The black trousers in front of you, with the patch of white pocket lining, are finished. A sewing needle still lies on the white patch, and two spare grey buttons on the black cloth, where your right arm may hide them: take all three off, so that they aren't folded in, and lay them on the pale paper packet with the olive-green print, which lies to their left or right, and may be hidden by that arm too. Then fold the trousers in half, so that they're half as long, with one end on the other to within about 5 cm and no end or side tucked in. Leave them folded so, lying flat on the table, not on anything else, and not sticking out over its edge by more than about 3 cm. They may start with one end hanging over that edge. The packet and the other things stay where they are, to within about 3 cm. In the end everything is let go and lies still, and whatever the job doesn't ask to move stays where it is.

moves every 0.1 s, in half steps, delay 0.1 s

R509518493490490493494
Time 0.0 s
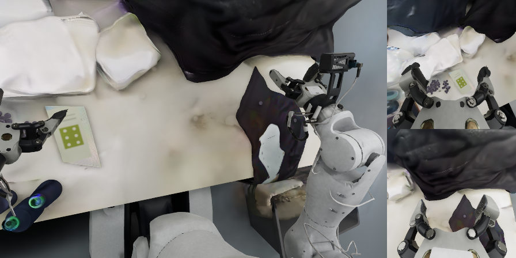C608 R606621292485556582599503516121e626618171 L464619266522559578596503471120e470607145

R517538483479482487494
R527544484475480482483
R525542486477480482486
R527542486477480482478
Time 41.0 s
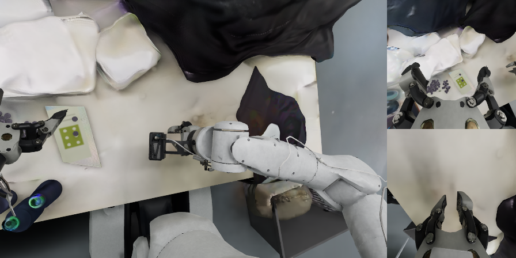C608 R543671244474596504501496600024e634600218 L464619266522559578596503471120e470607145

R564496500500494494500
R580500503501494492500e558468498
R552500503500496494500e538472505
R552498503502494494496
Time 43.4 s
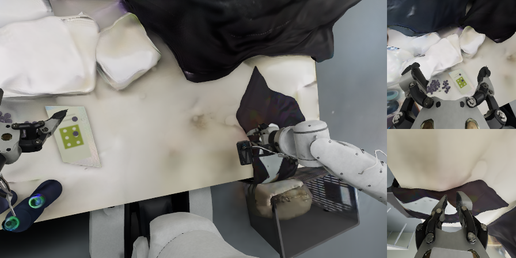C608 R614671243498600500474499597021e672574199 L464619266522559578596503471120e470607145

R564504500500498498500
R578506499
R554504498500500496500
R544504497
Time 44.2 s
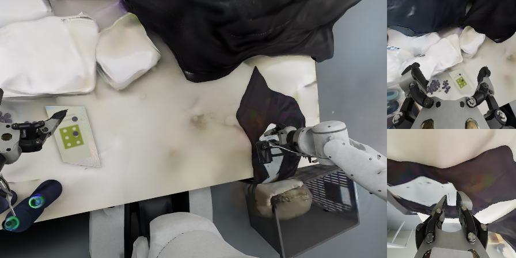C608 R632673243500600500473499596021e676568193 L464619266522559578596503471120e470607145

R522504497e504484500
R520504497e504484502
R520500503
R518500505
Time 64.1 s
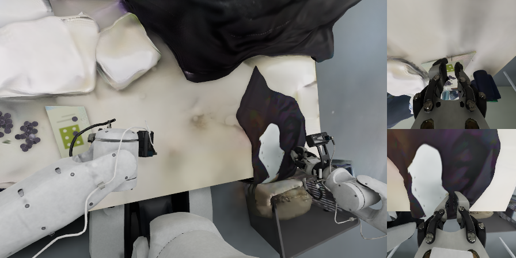C608 R656671229495592538599499514008e681542176 L489673238483598502496501400015e436587200

L502514500500502502500
L504514496
L504512496e505490522
L502512496498502502500e502486526
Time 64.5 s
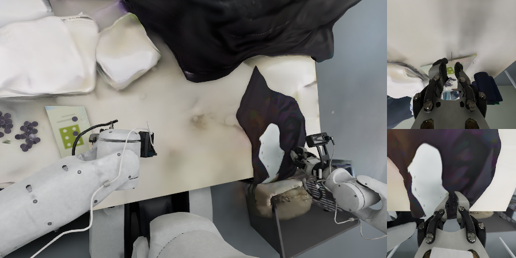C608 R656671229495592538599499514008e681542176 L490675238482598501496501400015e437586202

L500510500
L502506502
hold
Le499492510
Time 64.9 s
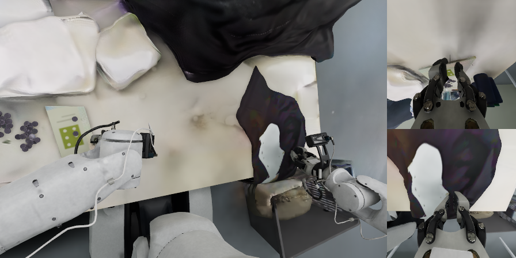C608 R656671229495592538599500514008e681542176 L490677237481598501495500400015e437585205

Le499492510
hold
hold
hold
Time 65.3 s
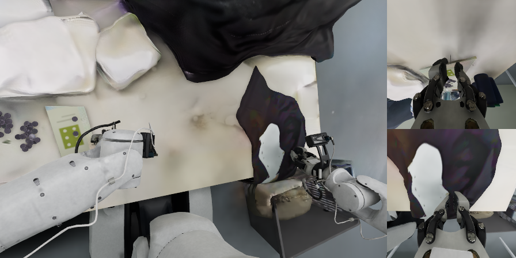C608 R656671229495592538599500514008e681542176 L490677238481598501494500400015e437584206

hold
hold
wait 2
L500506500
L500510500
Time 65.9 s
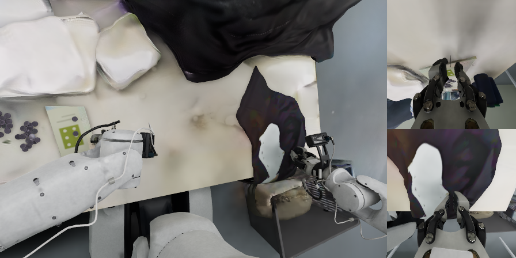C608 R656671229495592538599500514008e681542176 L490677238481598501495500400015e437584206

L502512500
L504510500e505492516
L502512498e505490518
L500510504
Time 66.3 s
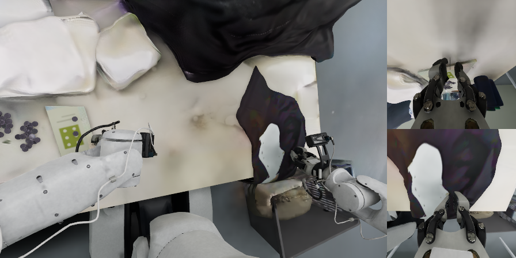C608 R656671229495592538599500514008e681542176 L490679238481598501495500400015e438584207

L502510502
L502508502500502500500
L502506502
L502506500e503490516
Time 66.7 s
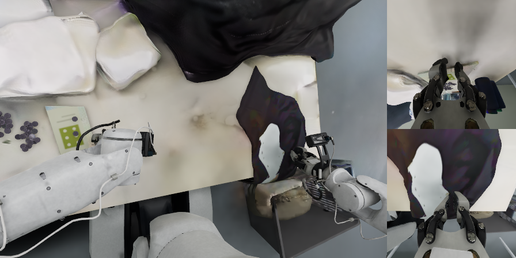C608 R656671229495592538599500514008e681542176 L490681238481598501495500400015e438583209

L502504500e503488518
L500502502
L500504502
L502504500
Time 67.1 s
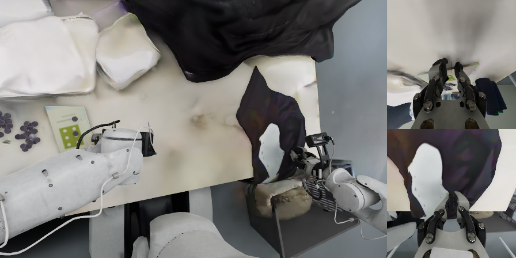C608 R656671229495592538599500514008e681542176 L490682238481598501494500400015e439582211

L502504500
L502504500
L502504500e503490514
L502504498e505488516
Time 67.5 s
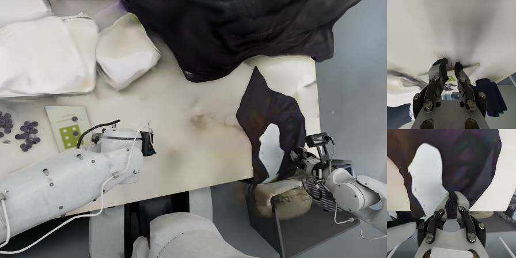C608 R656671229495592538599500514008e681542176 L490682238481598501494500400015e439582211

L500502502
L500504500
L500500500
hold
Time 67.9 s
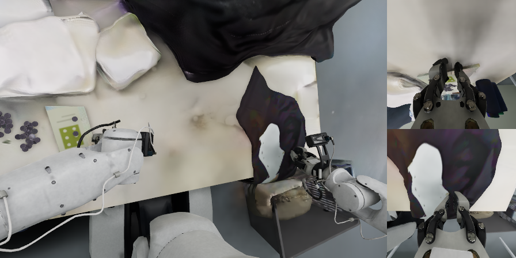C608 R656671229495592538599500514008e681542176 L490682238481598501494500400014e439581213

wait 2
L500500500500500500486
L500500500500500500486
L500500500500500500494
hold
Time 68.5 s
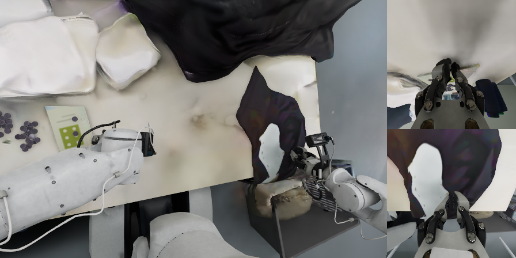C608 R656671229495592538599500514008e681542176 L490682238481598501494500400001e439580213

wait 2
L500476500
L500452500
L502462504
L502486506
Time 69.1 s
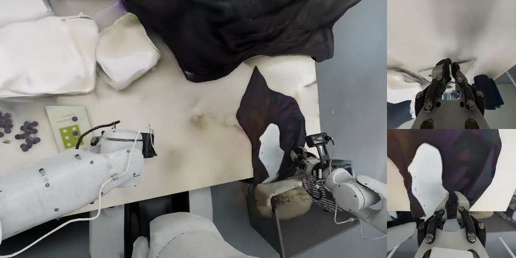C608 R656671229495592538599500514008e681542176 L491677238481598501494500400001e437579212

hold
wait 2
L480496497499508488500
L462494491496516476500
L464494494497510486500
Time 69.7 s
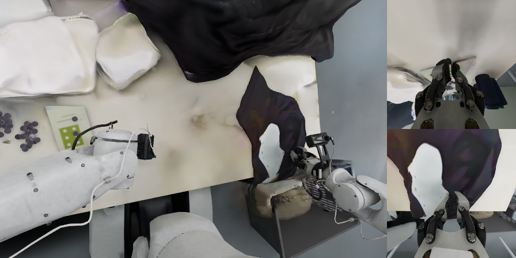C608 R656671229495592538599500514008e681542176 L488676237491600500488499401001e433575209

L470498494499508488500
L474502492499512484500
L462504491497510486500
L478504493497506492500
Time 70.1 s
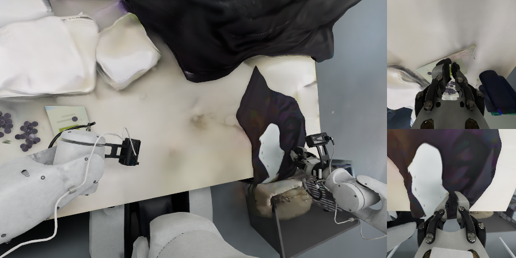C608 R656671229495592538599500514008e681542176 L482676236501600499481500402001e427569203

L482508495498504494500
L488510495500504494500
L482510493498504496500
L489510491498504496500
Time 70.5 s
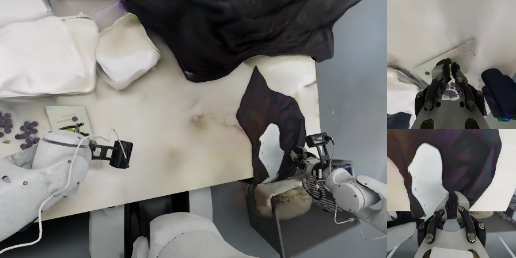C608 R656671229495592538599500514008e681542176 L480677236505600499478500402001e425567201

L488510495498502496500
L488510493498502496500
L486510495498504496500
L490508493
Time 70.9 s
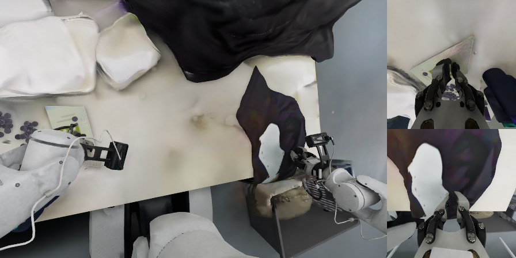C608 R656671229495592538599500514008e681542176 L478679236509600498476500403001e424566200

L494504496500500500514
L500502496500500500513
L500502496500500500510
L500502496
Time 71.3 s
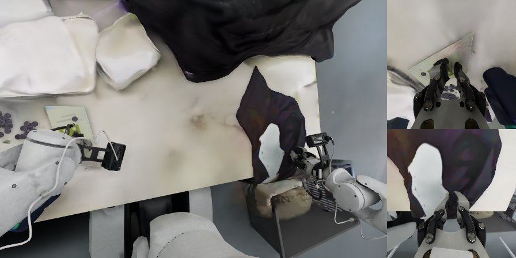C608 R656671229495592538599500514008e681542176 L477679235509600498476500403012e424565199

L500502496
hold
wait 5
L524482508
L547466517500498496500
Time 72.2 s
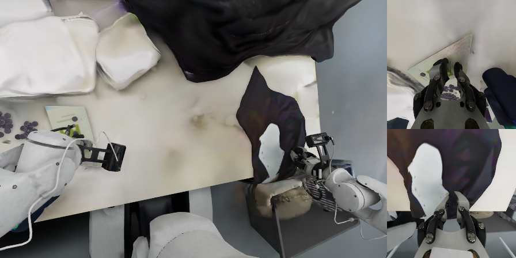C608 R656671229495592538599500514008e681542176 L477679234507600497477499403012e424566200

L564454526501498492500
L566466526501496490500
L573476525503494486500
L575482523503492484500
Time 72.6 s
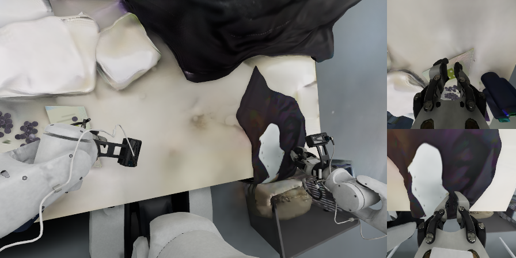C608 R656671229495592538599500514008e681542176 L491672239515599498480501402012e426567203

L547488517501494490500
L549490515501494490500
L561492520501492488500
L577490521501492486500
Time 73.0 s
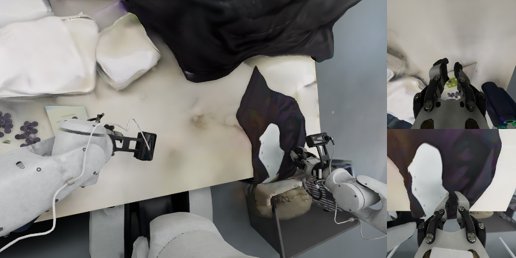C608 R656671229495592538599500514008e681542176 L502670242523597500485503401012e428570206

L547494513501496492500
L547496511501496490500e516526503
L561496516501492488500e522534505
L577494517499490484500
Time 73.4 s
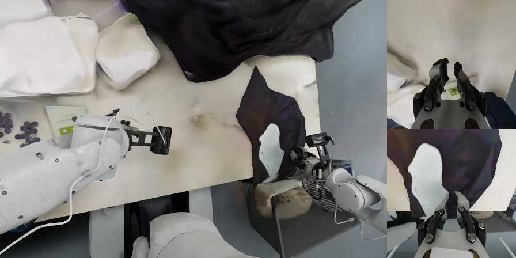C608 R656671229495592538599500514008e681542176 L516669245531595502491505401012e433575209

L549496511499494490500
L549498511501494490500
L563498514501492488500
L577496513499492484500
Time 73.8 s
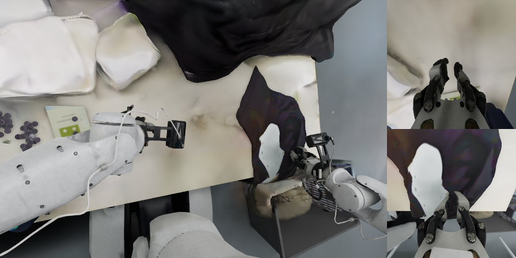C608 R656671229495592538599500514008e681542176 L525669247537593503495506400012e437579211

L549498509499496490500
L549498511501494490500
L563498516501492488500
L577498515499492484500e540540503
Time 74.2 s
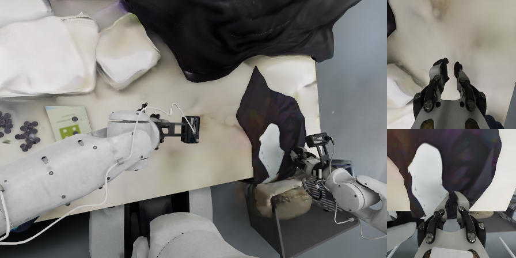C608 R656671229495592538599500514008e681542176 L537668250544589506500506400012e442584213

L549500509499494490500e526530498
L549500509499494490500
L563500514501492488500
L577498515501492484500
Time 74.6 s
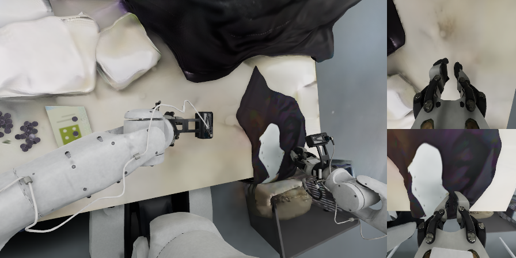C608 R656671229495592538599500514008e681542176 L550668252552585508506506400012e449590214

L549500509501496490500
L547502511501494492500
L561502516501492488500
L577500513499492484500
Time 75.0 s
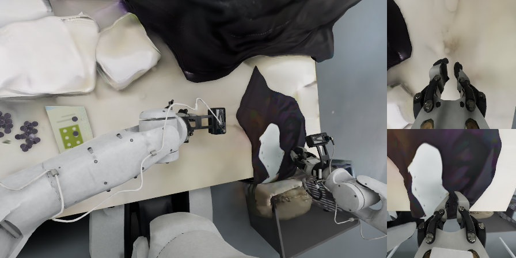C608 R656671229495592538599500514008e681542176 L560669254557581511510506401012e455594215

L547502511499494490500e535524492
L547502511501494492500e537526490
L561504514499492488500
L579500511499492484500
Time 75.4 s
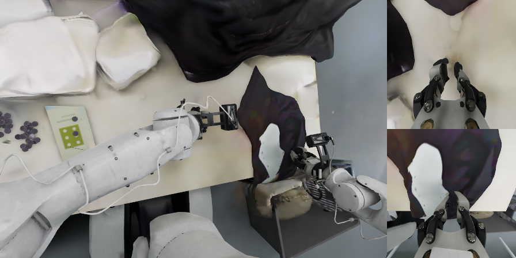C608 R656671229495592538599500514008e681542176 L572669257563577513515504401012e463598214

L547502511501494490500
L547502509501494492500
L559504516501492488500
L577502513499492484500
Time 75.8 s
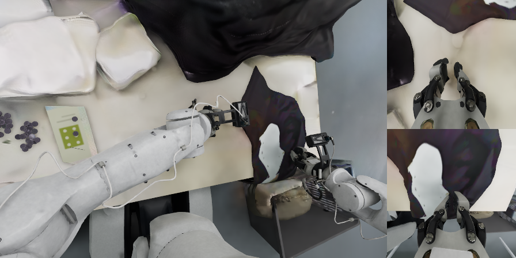C608 R656671229495592538599500514008e681542176 L585669259569570517521503402012e473601215

L545504509499494492500
L547504509499494492500
L561506514501492488500
L575506513501490484500e571514485
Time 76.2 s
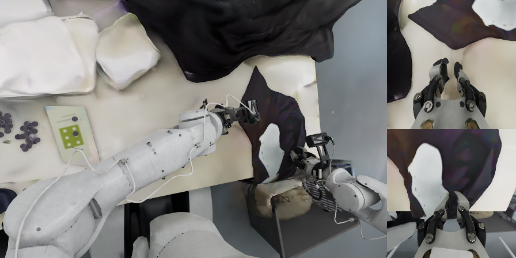C608 R656671229495592538599500514008e681542176 L595670261573566520525502403012e481603214

L546506507499494492500e547510487
L546508507498496496500
L555508514
L561502512500498496500
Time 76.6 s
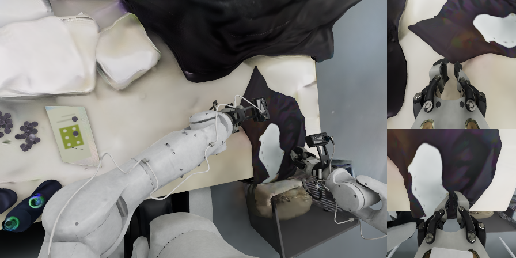C608 R656671229495592538599500514008e681543176 L606672263575562523529500404012e492604213

R500506500 L549504511
R500510500 L538508509
R500512500 L532506506
R500510498 L526504508
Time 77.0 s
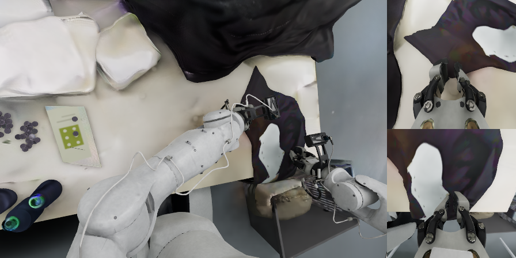C608 R655673229495592538599500514008e681544176 L614673264575562523529500404012e503602213

R500512498 L518506505
R502514498 L512508505
R502514498 L508510503
R502508496 L506506502
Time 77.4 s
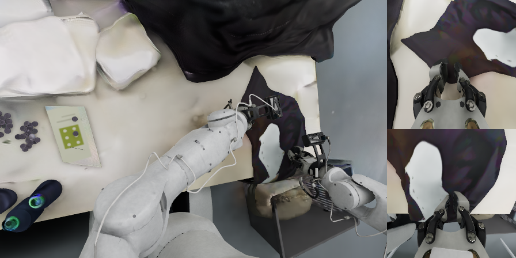C608 R655675230495592538599500514008e681546176 L616675265575562523530500404012e507601213

R502508496 L504504502
R502510498 L502506502
R502512498 L502510502
R502512498 L500512500
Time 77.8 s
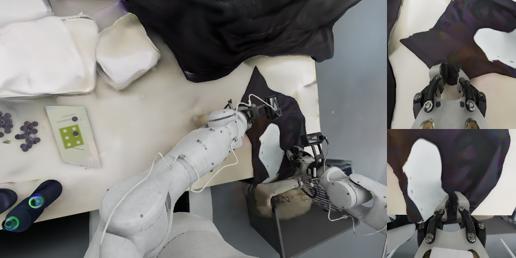C608 R655676229495592538599500514008e681548176 L617676265576561523530500404012e509600213

R502508498 L498508500
L498504500
L498504500
L498504500
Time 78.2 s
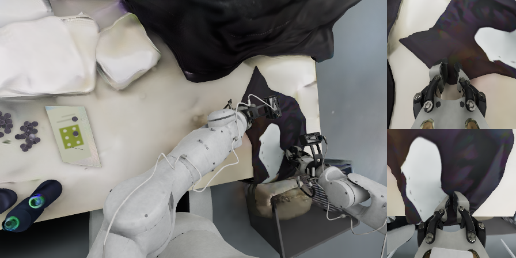C608 R655677230495592538599500514008e681549176 L618677265576561523530500404012e510600213

L498504500
L496504500
L496504500
L496504500
L496504500
L496504500
L498504500
L498504500
L498504500
L498504500
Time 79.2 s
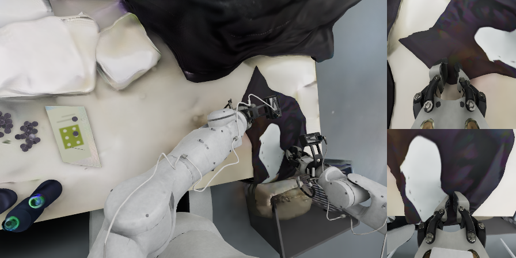C608 R656677229495592538599500514008e681549176 L618677265576561523529500404012e511600213

L498504500
L496504500
R500504500 L496506500
R500508500 L496510500
R500510500 L496510500
R498506498 L496510498
R498504498 L494510498
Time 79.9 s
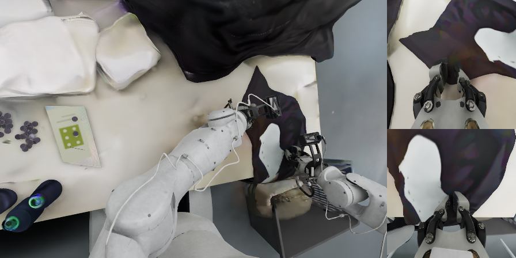C608 R656678230495592538599499514008e681550176 L618677265576561523529500404012e511599213

L494510498
L494510498
L494510498
L494510498
L494510498
L494508496
L494508496
